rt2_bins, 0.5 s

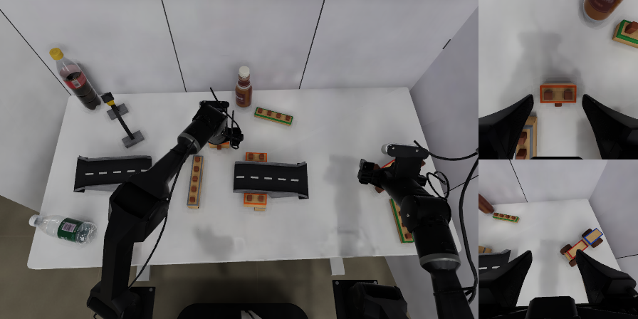R 297 -344 180, 73 -9 -68, -12 -99 0, 79. L 456 67 44, 28 -2 -96, -4 -100 1, 84. Camera 2 13 852, 43 -1 -90, -2 -100 0

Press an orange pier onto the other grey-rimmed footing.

0 128 128 128 128 128 128 51 130 128 117 130 131 130 38
